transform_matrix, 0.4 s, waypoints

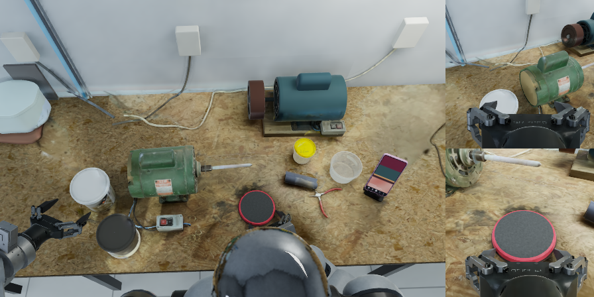R 341 -75 8, 68 30 -67, 39 -92 -1, 102. L 303 456 280, 74 -30 -60, -39 -92 -1, 102. Camera -41 46 1210, 48 0 -88, -3 -100 -2
right matrix: 0.619 0.391 0.681 0.341 0.255 -0.920 0.296 -0.075 0.743 -0.009 -0.670 0.008; gripper: 0.102
left matrix: 0.548 -0.390 0.740 0.303 -0.244 -0.921 -0.304 0.456 0.800 -0.014 -0.600 0.280; gripper: 0.102

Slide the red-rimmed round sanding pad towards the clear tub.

right matrix: 0.612 0.395 0.684 0.373 0.265 -0.918 0.293 -0.086 0.745 0.002 -0.667 0.007; gripper: 0.101
